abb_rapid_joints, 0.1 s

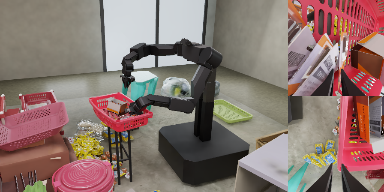R joints -83 39 94 -77 -57 59 62, 492 -215 153, 11 -2 -99, 97 21 11, 15. L joints 30 -4 -18 73 58 32 -65, 541 56 34, 34 -61 -72, 23 -69 69, 13. Camera 1013 1695 797, -31 -89 -34, -94 33 0
T_ROB_R: MoveAbsJ [-82.7,38.8,94.2,-77.3,-56.9,58.7,61.8], vmax, fine, tool0;
T_ROB_R: g_MoveTo 15.4;
T_ROB_L: MoveAbsJ [30.4,-3.6,-18.0,72.7,57.6,32.0,-65.5], vmax, fine, tool0;
T_ROB_L: g_MoveTo 12.7;

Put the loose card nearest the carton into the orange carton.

T_ROB_R: g_MoveTo 16.1;
T_ROB_L: MoveAbsJ [30.3,-2.6,-18.2,72.1,57.7,32.1,-65.2], vmax, fine, tool0;
T_ROB_L: g_MoveTo 13.2;
